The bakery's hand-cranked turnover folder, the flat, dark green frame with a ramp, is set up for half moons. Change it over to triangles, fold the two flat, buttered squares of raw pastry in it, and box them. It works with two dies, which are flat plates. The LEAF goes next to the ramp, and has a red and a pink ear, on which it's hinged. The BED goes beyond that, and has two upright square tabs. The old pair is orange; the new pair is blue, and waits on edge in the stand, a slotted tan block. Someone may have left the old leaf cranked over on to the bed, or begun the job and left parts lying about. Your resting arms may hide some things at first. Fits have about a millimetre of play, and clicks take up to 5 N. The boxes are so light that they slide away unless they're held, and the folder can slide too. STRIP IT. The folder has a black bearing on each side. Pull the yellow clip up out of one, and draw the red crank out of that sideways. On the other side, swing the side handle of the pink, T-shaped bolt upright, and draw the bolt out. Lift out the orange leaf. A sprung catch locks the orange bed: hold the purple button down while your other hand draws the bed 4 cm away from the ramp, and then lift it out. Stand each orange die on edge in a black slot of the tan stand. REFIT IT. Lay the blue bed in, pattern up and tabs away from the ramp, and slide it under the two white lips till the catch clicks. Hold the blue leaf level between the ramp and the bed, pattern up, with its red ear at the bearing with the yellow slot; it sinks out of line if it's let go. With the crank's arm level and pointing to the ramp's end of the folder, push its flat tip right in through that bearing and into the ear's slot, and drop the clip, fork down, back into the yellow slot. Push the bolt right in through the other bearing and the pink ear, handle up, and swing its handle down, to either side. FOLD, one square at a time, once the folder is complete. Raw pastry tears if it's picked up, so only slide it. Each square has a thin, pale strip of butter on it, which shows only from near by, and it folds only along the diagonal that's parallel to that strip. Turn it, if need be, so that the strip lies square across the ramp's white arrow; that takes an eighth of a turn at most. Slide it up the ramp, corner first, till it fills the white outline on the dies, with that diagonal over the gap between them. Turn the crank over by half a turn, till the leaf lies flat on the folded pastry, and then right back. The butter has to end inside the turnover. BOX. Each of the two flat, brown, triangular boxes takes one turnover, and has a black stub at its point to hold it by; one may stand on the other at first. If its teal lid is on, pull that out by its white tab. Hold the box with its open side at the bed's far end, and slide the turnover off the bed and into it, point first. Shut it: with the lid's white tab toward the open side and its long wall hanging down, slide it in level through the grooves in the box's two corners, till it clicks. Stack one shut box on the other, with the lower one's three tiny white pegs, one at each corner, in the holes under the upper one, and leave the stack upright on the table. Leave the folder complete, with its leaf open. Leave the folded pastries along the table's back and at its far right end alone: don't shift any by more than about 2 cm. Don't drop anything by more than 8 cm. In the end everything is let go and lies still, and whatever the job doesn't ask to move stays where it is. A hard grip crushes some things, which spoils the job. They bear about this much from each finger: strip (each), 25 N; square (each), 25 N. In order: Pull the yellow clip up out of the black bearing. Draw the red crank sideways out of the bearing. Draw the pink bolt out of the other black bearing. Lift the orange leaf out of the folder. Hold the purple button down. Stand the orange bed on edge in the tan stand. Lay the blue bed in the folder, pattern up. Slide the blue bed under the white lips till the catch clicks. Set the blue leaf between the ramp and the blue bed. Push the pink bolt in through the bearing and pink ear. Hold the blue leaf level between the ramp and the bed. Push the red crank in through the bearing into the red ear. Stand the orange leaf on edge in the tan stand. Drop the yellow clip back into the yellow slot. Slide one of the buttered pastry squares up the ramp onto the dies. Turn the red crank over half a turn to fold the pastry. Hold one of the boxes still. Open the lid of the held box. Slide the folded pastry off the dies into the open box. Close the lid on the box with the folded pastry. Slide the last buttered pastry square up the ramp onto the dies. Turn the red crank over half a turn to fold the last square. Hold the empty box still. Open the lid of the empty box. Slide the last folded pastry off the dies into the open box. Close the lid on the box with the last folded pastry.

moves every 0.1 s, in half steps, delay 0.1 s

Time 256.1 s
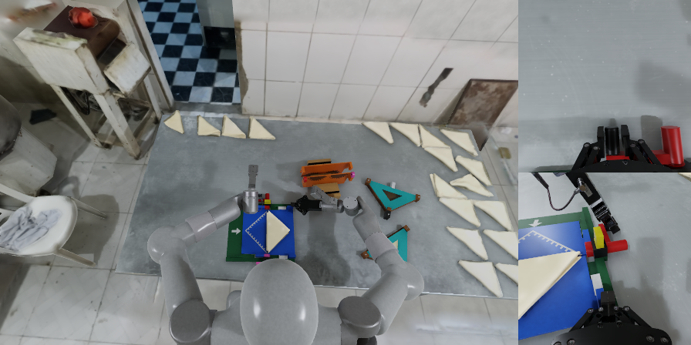C561 R539795373409537519520500598000e618742287 L494802388501587550600499499026e430729310

R500508496 L496500500
R500508496 L496500500
R500508496 L496500500
R500508496 L496500500
R500508498
R500508498
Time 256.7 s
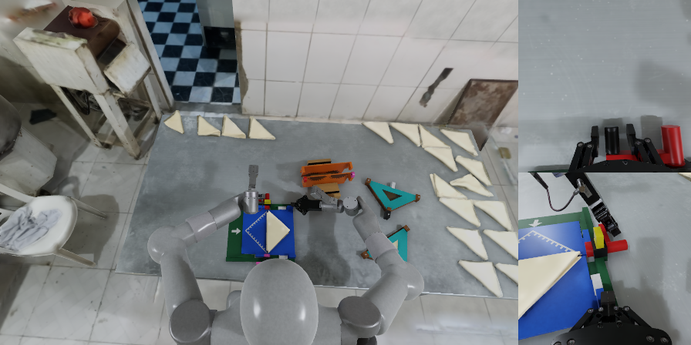C561 R539795373409537519520500598000e619742287 L494803387501587550600500499035e430729310

R500508496
R500508496
R500508496
R500508496
R500508496
R500508496
R500492496 L499484490
R500476496 L498466480
R504470498500500498514 L500458478502504498500
R508470501500502500505 L502460478502508496500
R518478499500508500505 L500470472504520496500
R524486494500510498500 L500476470505530494500
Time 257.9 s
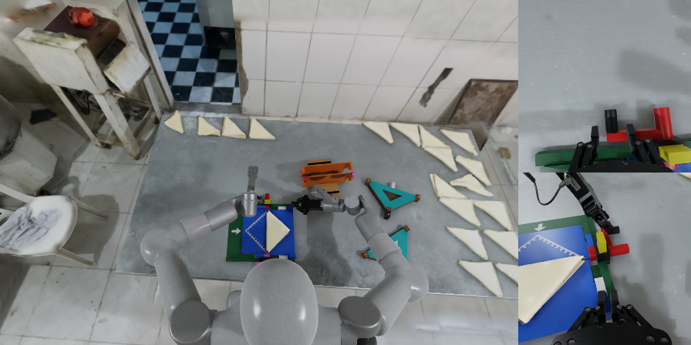C561 R540791372410538519521501598005e622739284 L494796382504586551600499493035e424726307

R556490477494524496509 L498478448509552491500
R586486467492536497508 L496474432513570487500
R623488452487548491519 L503476419513578487500
R636486443485556491515 L513478419513578487500
R646488440485558489527 L547488416513582487500
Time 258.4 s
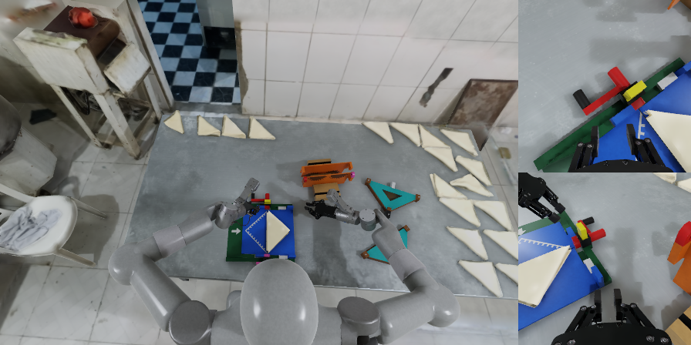C561 R559786366420542544550506586018e634728267 L496789367542578546579493440035e406721295

R648492440483558489520 L574496418513586487500
R648498450483560489512 L602502425513582485500
R649506456483562487500 L611506437513576487500e548520548
R648514468483562489500 L596508448509560489500e552524546
R651518480483564489500e489430483 L575506460507546491500
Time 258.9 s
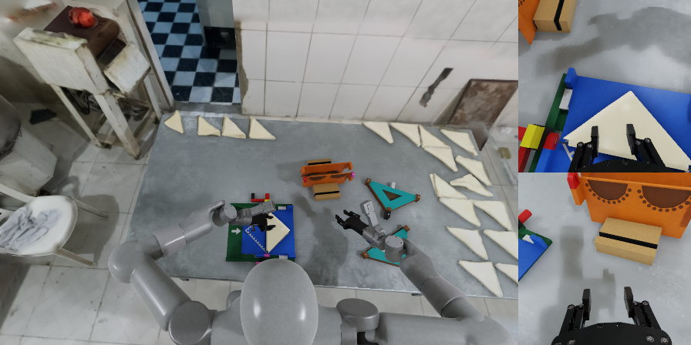C561 R596784356457554572589510545041e640700246 L519788348573567512518498402035e407720297

R648528496483564489500e492462499 L544506476506528496500
R643540500481562489500 L527504488502516498500
R637542509483562493500 L510500497500506498500
R632536517487560493500
R604530518492548495500
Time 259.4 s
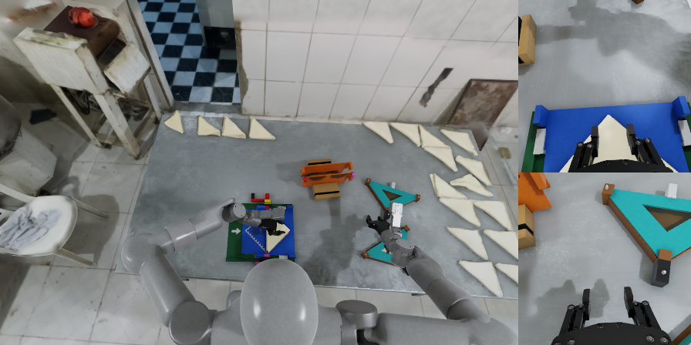C561 R635792355507568573599504487041e639695245 L528789343577564499499500400035e414722302

R578522518494538496500
R545512512496524498500
R523504510498512500500
R510502505
R504498504
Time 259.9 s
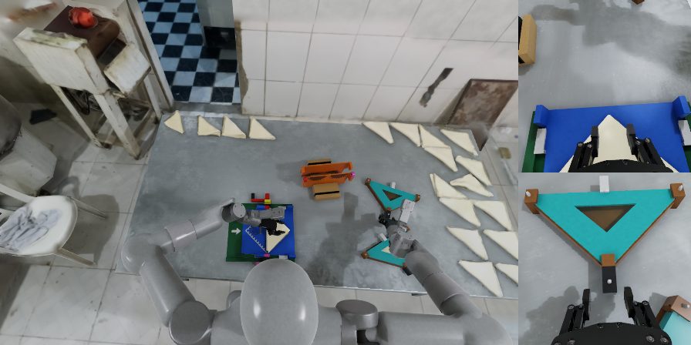C561 R650797357526571565593500463041e640703248 L527789343577564499499500400035e414722302

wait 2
R502496502
R504494502
R506500505
R507506509
R506518520
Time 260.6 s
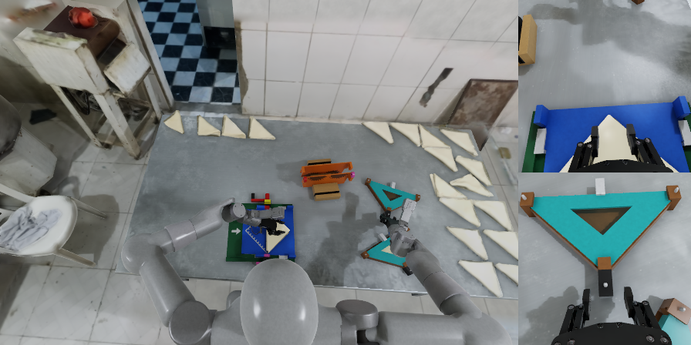C561 R651797358526571565593500462041e640704248 L527789343577564499499500400035e414722302

R506528528
R504526526
R502520520
R501508510
R498502504
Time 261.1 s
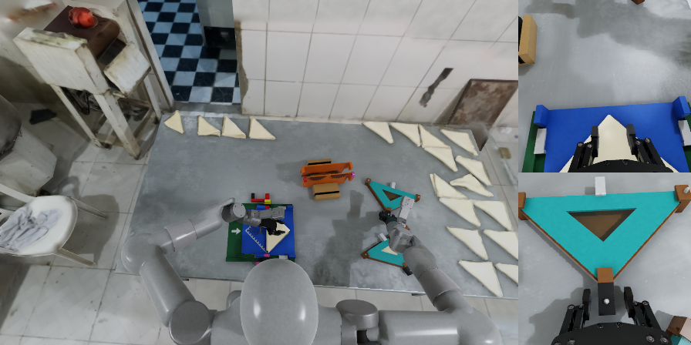C561 R653802362526571565593500462041e640711251 L527789343577564499499500400035e414722302

R500498502502500500466
R500498502502500500466
R498500500500500500476
R498502498500500500490
R500502498500500500490
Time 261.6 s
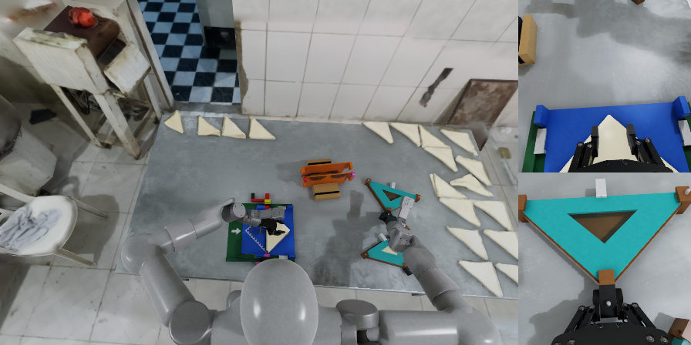C561 R653802363526570566593501462018e640711251 L527789343577564499499500400035e415723302

R500502500500500500490
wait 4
R500486500 L516504499500500498500
R500472500 L532506499500500494500
R500462500 L564512495499502488500
R500458502 L584516495499502486500
R498464494500494500490 L582518491499500486500
R495468488502490500490 L566514493499500488500
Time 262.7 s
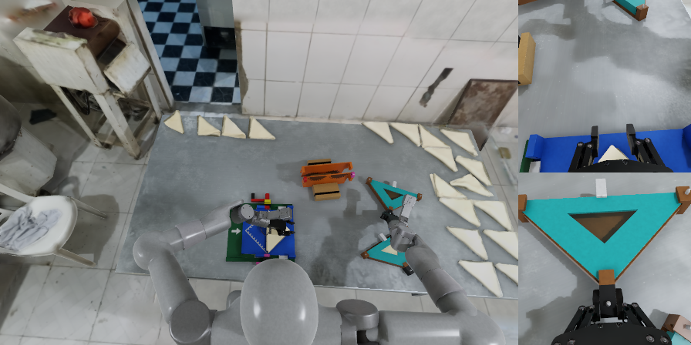C561 R652796362526571565593501463018e640706249 L540791343582557499498501400035e421727305

R489462465502476498490 L542510495498500494500
R479458440500464498490 L526506498500500496500
R467452414498444496490 L512504499
R448450404498428496490 L504504498
R433472417498422496490
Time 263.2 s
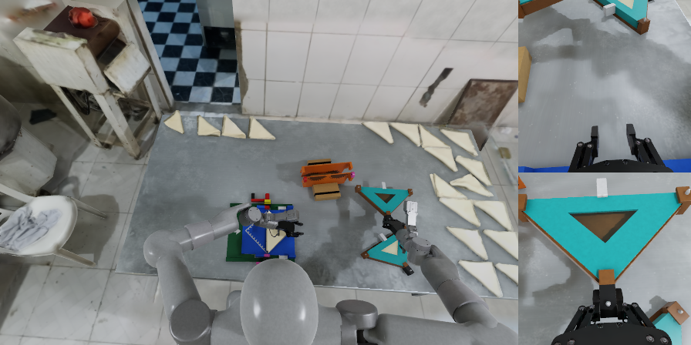C561 R643786350499570571600502499018e638689242 L548793342585553499499500400035e427732307

R419492440500420498490
R406506453500418500490
R402508458500416500490
R399510466500416500490
R399512472500416500490
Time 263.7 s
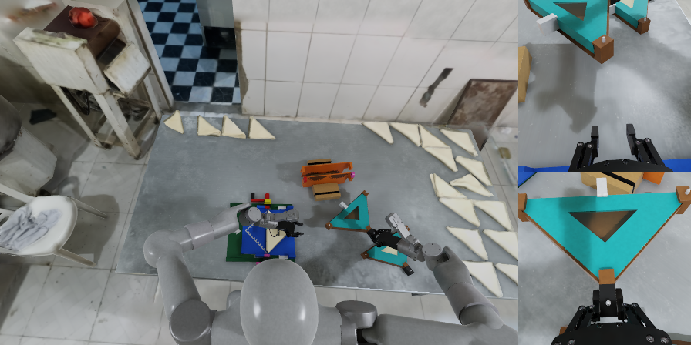C561 R619785335451571551572500569018e636687243 L548793342585553499499500400035e427732307

R404532504502416502490
R408552534502418504490
R424554552503438508490
R437542565505458510490
R460522551504474506490
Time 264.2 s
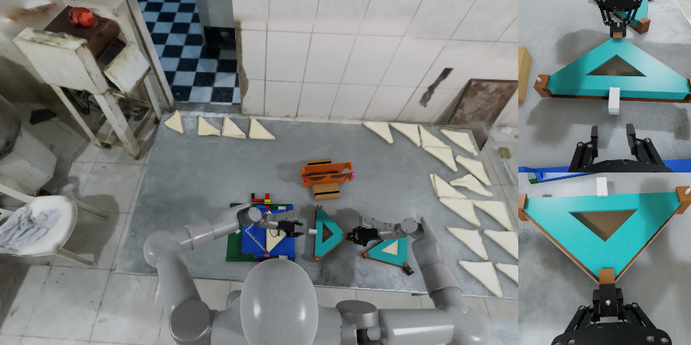C561 R600797335431572507512502599018e639718255 L548793342585553499499500400035e427732307

R471506536504486506490
R491498519504494502490
R497494510
R498494506
hold
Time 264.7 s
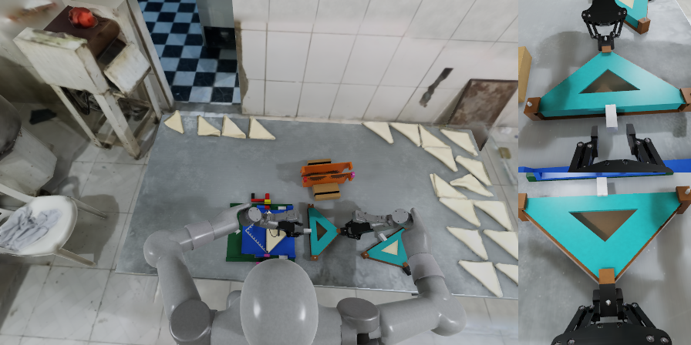C561 R596799341429570501502500600018e636728264 L548793342585553499499500400035e427732307

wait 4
L510510499
L522518498498500500500
L528526500
L530526502
L524520500
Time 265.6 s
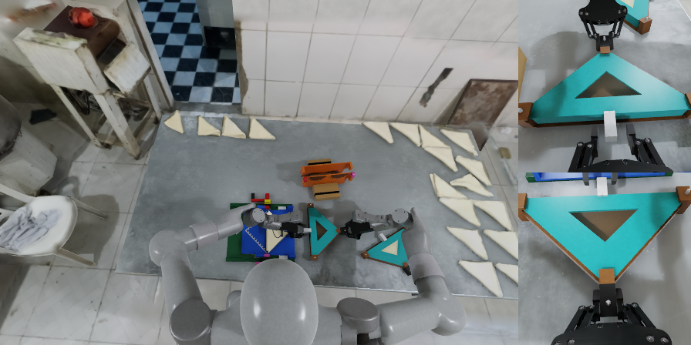C561 R595799341429570502502500600018e636728264 L553796342585553498498500400035e431734308

L518514501
L508508503
L502504502
L498502502500500500470
L498502502500500500470
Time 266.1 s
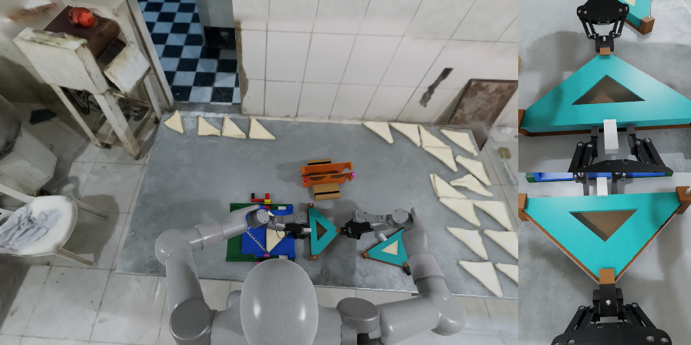C561 R595799341429570502502500600018e636728264 L556798342585553498498499400030e434736309

L498502502500500500481
L498502500500500500491
L498502500500500500491
L498502500498500500491
hold
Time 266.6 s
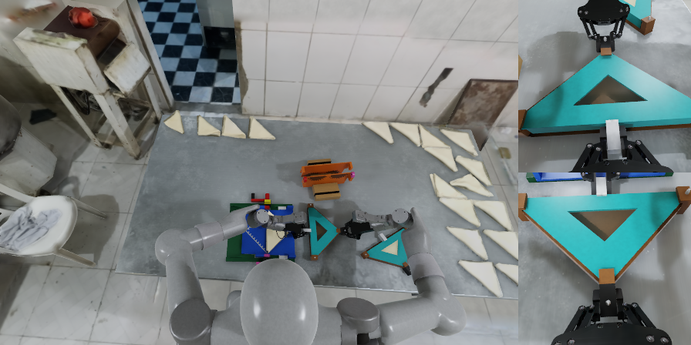C561 R595799341429570502502500600018e636728264 L556798342585553498498500400014e434736309

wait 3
L494502500
L488500501
L476500500
L468500501
R508502499 L464502503
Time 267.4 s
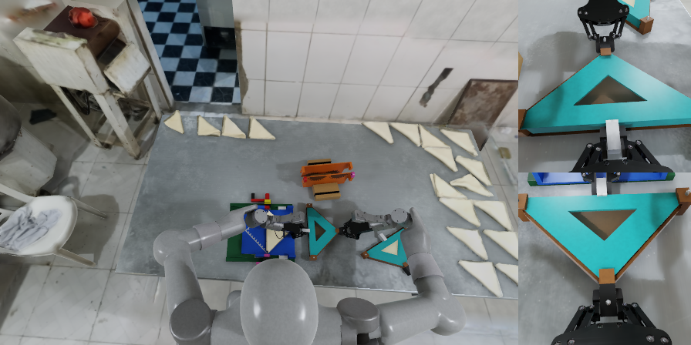C561 R594799341428569501502500600018e636728264 L554798342585552498498499400015e432736308

R510502499 L462502503
L478494500
L488490501
L494476502
L492466503
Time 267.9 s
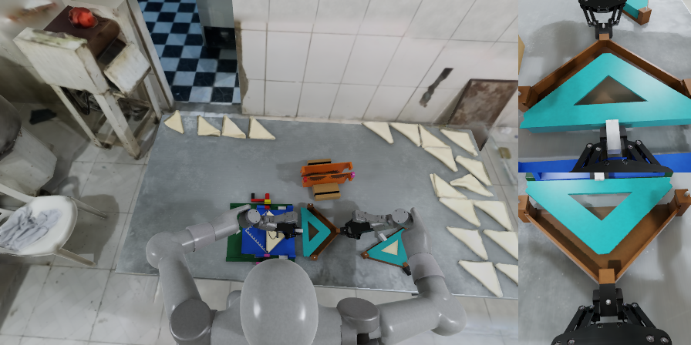C561 R595799341429570502502500600018e636728264 L547799341585553498499498400014e427734306

L484452503
L476446504
L460450505
L448460502
L412458499
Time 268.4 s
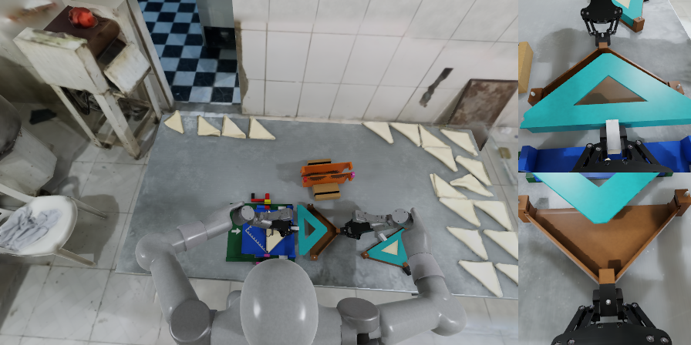C561 R595799341429570502502500600018e636728264 L540790341585553497498498400014e419729304

L385448497502500502490
L364452503
L358462504504500502490e419474420
L352482506504498504490e431484417
L354492506
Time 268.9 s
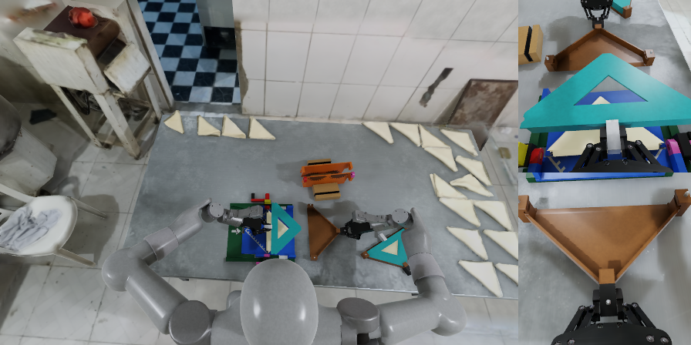C561 R595799341429570502502500600018e636728264 L508781340584555497497498400014e401721289

L352504504502498502490
L348512508502498504490
L352514508
L358512508502498504490
L384520509
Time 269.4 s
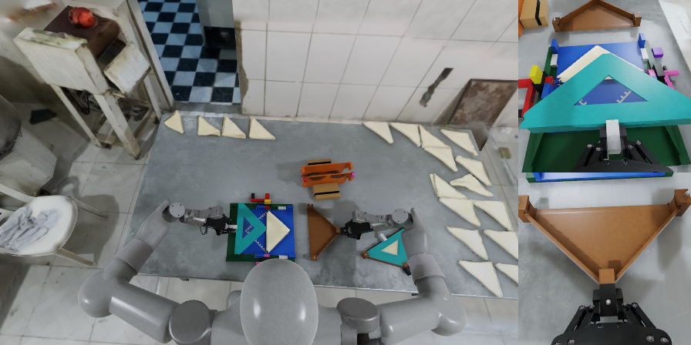C561 R595799341429570502502500600018e636728264 L472782340583556497497499400014e392717274

L410526509500498504490
L461550509500498504490
L497570512
L517570507
L512558505500500502490
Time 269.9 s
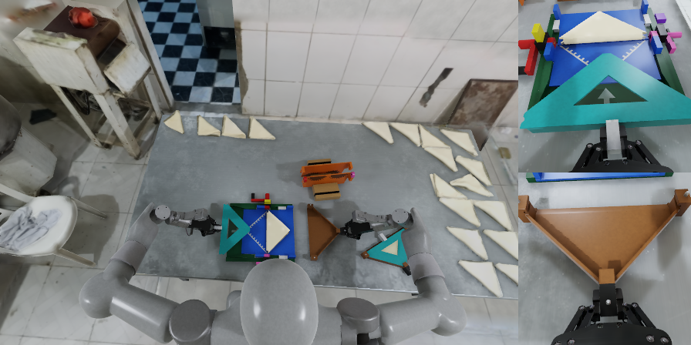C561 R595799341429570502502500600018e636728264 L458794343581559499498500400014e392720274

L508540503
L504526502
L500512502
L500504504
L500500504502500500522
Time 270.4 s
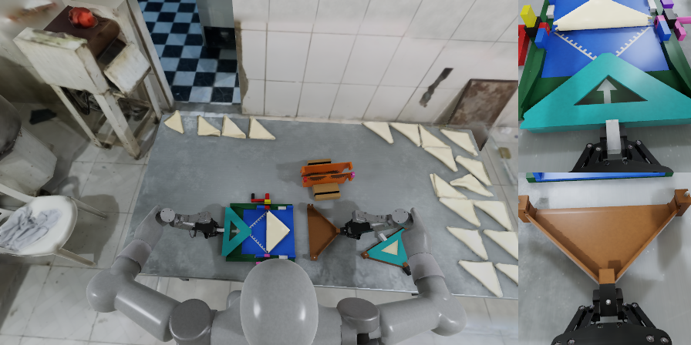C561 R595799341429570502502500600018e636728264 L459802343581559499499500400014e394723277

L502498502502500500522
L502498502502500500517
hold
hold
hold
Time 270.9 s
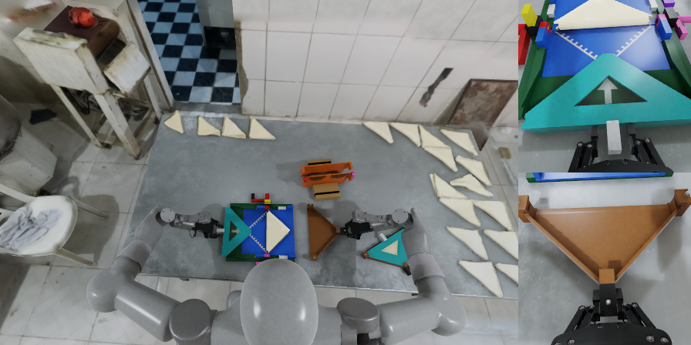C561 R595799341429570502502500600018e636728264 L459802343581559499499500400035e394723277

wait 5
R484488501 L484486501
R468474503 L468474501
R452488502 L466470505
R444506505 L474476506
R456518500 L492478503500500502506
R470518496 L506480502500500504506
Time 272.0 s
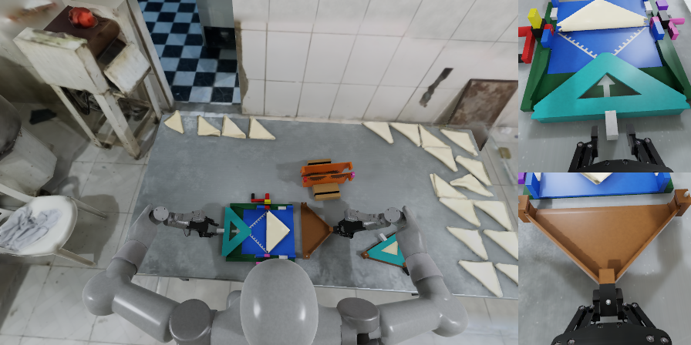C561 R586797342429570502503500600018e636727263 L454797343580559499498500400035e393721275

R488512497e500492506 L538480501500500506516
R494506498e502486506 L562482501500500506513
R502498504 L604478498501502510526
R502496506 L632476499499502514519
L652484496501504514512
